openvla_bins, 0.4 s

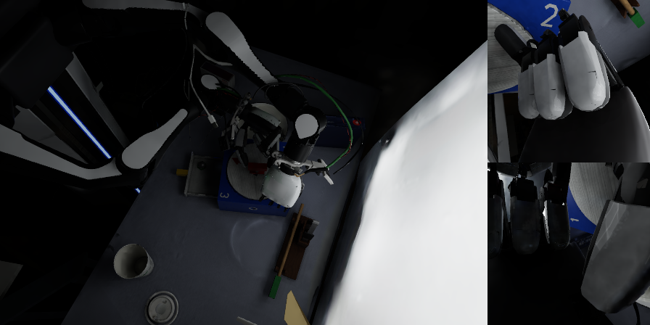R 38 -1 884, -2 83 55, -100 -4 3, 50, tips 43 110 73, 47 34 79, 26 77 10, 41 75 -2, 54 74 -18. L 103 45 890, -31 -17 94, -38 92 4, 22, tips 40 -95 74, 40 -47 77, 23 -72 14, 36 -75 1, 53 -72 -12. Camera 948, 0 -41 -91

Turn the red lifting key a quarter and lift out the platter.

130 129 128 128 145 166 0 128 128 128 128 128 128 128 128 128 128 128 128 128 128 128 128 128 128 128 128 128 52 128 128 128 128 128 128 128 128 128 128 128 128 128 128 128
